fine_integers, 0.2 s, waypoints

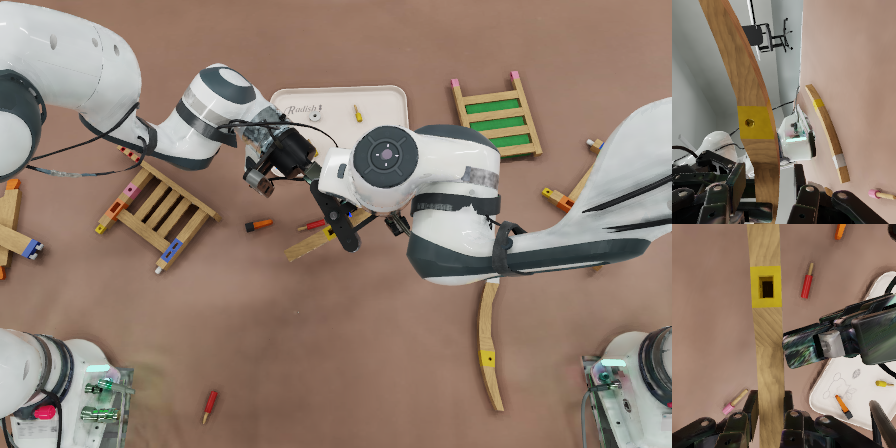R 271 -55 188, 25 -5 -97, 85 50 20, 21. L 270 -1 172, -68 -72 -15, 25 -3 -97, 40. Camera -82 7 1034, 35 2 -94, -1 -100 -2
27100,-5472,18839,14597,24974,1249,2129,27010,-54,17164,-9924,-18976,17704,4014

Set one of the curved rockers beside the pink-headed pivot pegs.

27107,-5447,18849,14599,24977,1249,0,27125,2740,17561,-10025,-18826,17602,4049
